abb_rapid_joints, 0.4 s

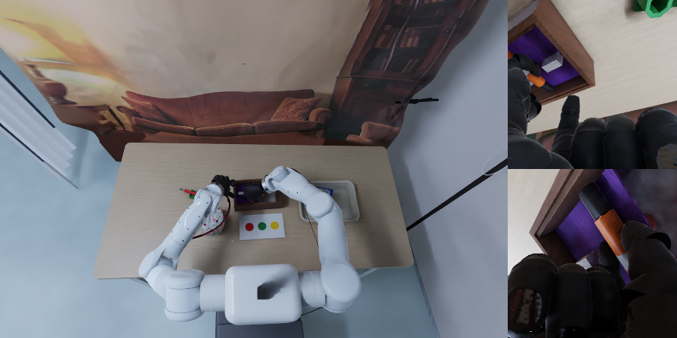R joints -13 -82 -36 -41 -82 -17 -51, 531 13 54, 14 -5 -99, 9 -99 6, 17, tips 11 -134 187, 8 -161 188, -5 -135 119, 4 -134 105, 26 -135 103. L joints 64 -54 -54 -103 55 13 -48, 498 117 149, -12 -50 -86, 99 3 -15, 51, tips 4 122 197, 11 186 195, -2 143 106, 14 142 90, 39 133 86. Camera -103 27 1410, 50 -2 -87, -4 -100 0
T_ROB_R: MoveAbsJ [-13.2,-81.9,-36.1,-40.8,-82.3,-16.9,-51.1], vmax, fine, tool0;
T_ROB_R: g_MoveTo 17.3;
T_ROB_R: Set_thumb [11.3,-134.2,186.5];
T_ROB_R: Set_index [7.8,-161.1,188.2];
T_ROB_R: Set_middle [-5.5,-135.5,118.8];
T_ROB_R: Set_ring [4.1,-134.5,104.9];
T_ROB_R: Set_little [25.6,-135.2,102.7];
T_ROB_L: MoveAbsJ [63.9,-54.2,-54.3,-103.4,54.7,12.8,-48.2], vmax, fine, tool0;
T_ROB_L: g_MoveTo 50.6;
T_ROB_L: Set_thumb [3.6,121.9,196.7];
T_ROB_L: Set_index [10.9,185.5,195.2];
T_ROB_L: Set_middle [-1.5,142.6,105.9];
T_ROB_L: Set_ring [14.1,142.4,90.0];
T_ROB_L: Set_little [39.4,133.2,85.9];

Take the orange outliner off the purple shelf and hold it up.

T_ROB_R: MoveAbsJ [-9.9,-79.6,-35.5,-46.3,-81.7,-18.3,-49.2], vmax, fine, tool0;
T_ROB_R: g_MoveTo 7.2;
T_ROB_R: Set_thumb [11.2,-134.2,186.6];
T_ROB_R: Set_index [7.7,-161.1,188.3];
T_ROB_R: Set_middle [-5.6,-135.5,118.7];
T_ROB_L: g_MoveTo 49.3;
T_ROB_L: Set_thumb [3.2,121.2,196.9];
T_ROB_L: Set_index [10.9,185.6,195.2];
